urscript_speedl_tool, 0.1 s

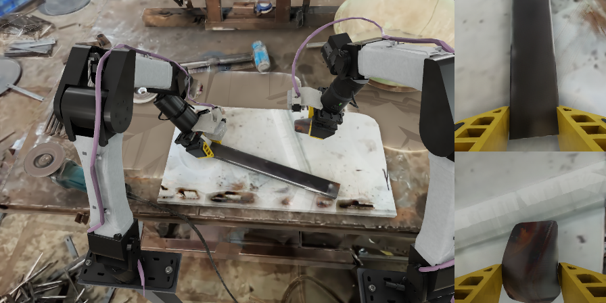R 176 639 525, -33 94 8, 11 -4 99, 48. L -81 671 487, 56 79 -25, -42 1 -91, 38. Camera 703, -5 82 58, 100 7 0

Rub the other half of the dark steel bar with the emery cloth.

speedl(in_tool([-0.010, 0.001, 0.023, -0.01, 0.03, 0.02]), a=5) # right
rq_move(243) # right
speedl(in_tool([0.000, 0.000, 0.000, 0.00, 0.00, 0.00]), a=5) # left
rq_move(255) # left
